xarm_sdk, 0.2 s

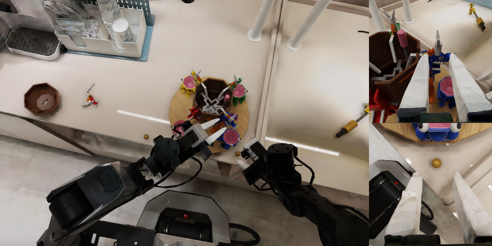R 334 -136 62, 40 41 -82, 72 -69 0, 33. L 380 -29 202, 70 -70 -17, -71 -70 -4, 26. Camera 164 24 935, 27 5 -96, 17 -99 0
right.set_servo_cartesian([334.2, -136.4, 62.2, -179.9, -34.8, 45.9])
right.set_gripper_position(288)
left.set_servo_cartesian([380.4, -28.8, 201.7, -166.0, -79.8, -59.2])
left.set_gripper_position(223)

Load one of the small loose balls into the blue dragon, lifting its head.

right.set_servo_cartesian([333.7, -137.5, 51.5, -180.1, -33.9, 46.2])
right.set_gripper_position(294)
left.set_servo_cartesian([380.5, -28.9, 201.8, -165.9, -79.8, -59.2])
left.set_gripper_position(217)
